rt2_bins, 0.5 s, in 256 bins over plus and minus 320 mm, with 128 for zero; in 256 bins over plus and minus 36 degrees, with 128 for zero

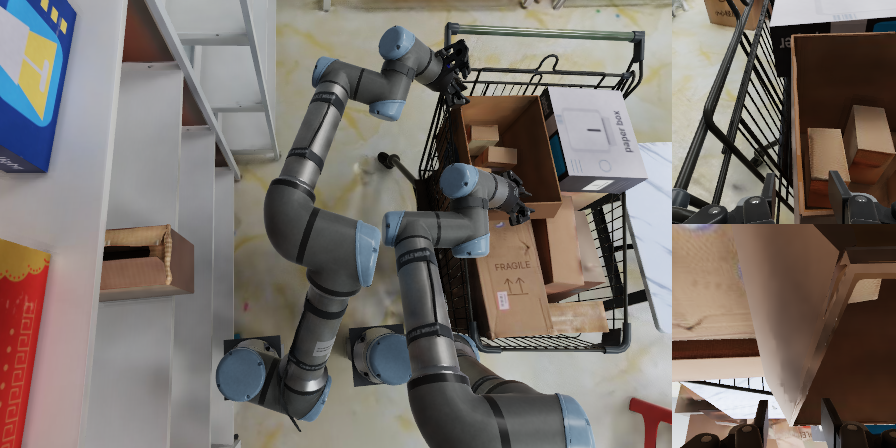R 346 -563 916, -2 -81 -59, 100 -2 -1, 40. L 666 -452 919, -3 -75 -66, -100 3 1, 40. Camera 74 3 1863, 26 -7 -96, -9 -99 5

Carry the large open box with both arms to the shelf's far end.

0 128 127 127 128 128 128 139 128 125 125 128 128 128 140
